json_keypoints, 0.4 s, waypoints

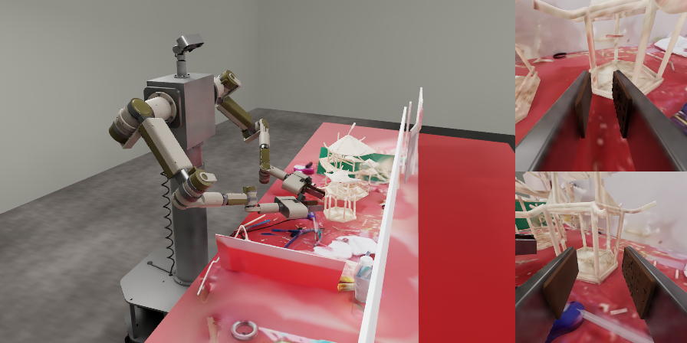R 586 34 81, 75 65 -11, 66 -75 0, 41. L 568 195 64, 95 -15 -27, -18 -98 -7, 19. Camera 938 -1679 866, -32 88 -34, 94 34 0
{"right": {"points": [496.1, -44.8, 94.5, 565.6, 57.0, 81.3, 606.1, 10.7, 81.1]}, "left": {"points": [453.7, 213.9, 96.7, 564.3, 176.2, 63.1, 571.3, 214.7, 65.7]}}

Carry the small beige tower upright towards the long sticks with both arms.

{"right": {"points": [499.0, -40.2, 90.9, 567.5, 62.1, 79.5, 607.8, 17.7, 80.4]}, "left": {"points": [461.0, 218.0, 92.8, 574.1, 184.3, 63.7, 579.2, 223.1, 65.0]}}
